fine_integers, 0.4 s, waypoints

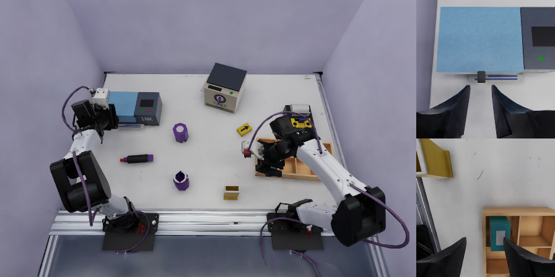R 185 -202 105, 4 40 -92, 100 -10 0, 62. L 393 412 112, 82 -1 -58, -2 -100 -1, 35. Camera -150 10 957, 47 1 -88, 0 -100 -1
18490,-20244,10473,-20990,-19012,-4351,6210,39251,41218,11221,27895,-325,14446,3519

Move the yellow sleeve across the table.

11703,-13771,9426,-16749,-16181,-8683,5188,39264,41215,11250,27890,-330,14456,3584
